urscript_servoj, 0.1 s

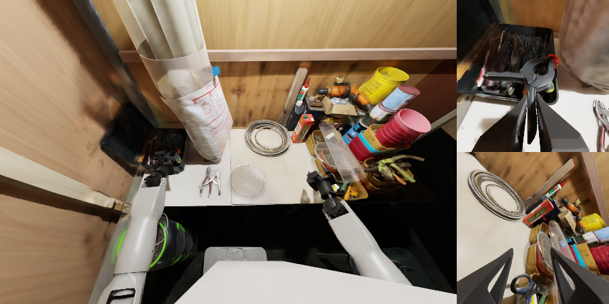R joints 25 -31 0 103 18 -10 -6, 508 -399 195, 96 -8 -25, 14 -66 74, 66. L joints -8 19 5 -92 21 32 -3, 582 410 131, 79 10 -60, 13 -99 1, 16. Torso joints -97. Base. Head 0 56. Camera 160 59 872, 56 0 -83, 0 -100 0
servoj([0.4291, -0.5426, 0.0009, 1.8063, 0.3100, -0.1722, -0.1133]) # right
rq_move(69) # right
servoj([-0.1398, 0.3230, 0.0958, -1.6072, 0.3700, 0.5672, -0.0556]) # left
rq_move(209) # left
set_torso([-0.097])
set_base([0.000, 0.000, 0.0000])
set_head([0.0000, 0.9732])

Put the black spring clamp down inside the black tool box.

servoj([0.4516, -0.5708, -0.0113, 1.7999, 0.3298, -0.1357, -0.1345]) # right
rq_move(82) # right
servoj([-0.0986, 0.3505, 0.0981, -1.5784, 0.3705, 0.5627, -0.0341]) # left
rq_move(255) # left
set_head([0.0000, 0.9721])
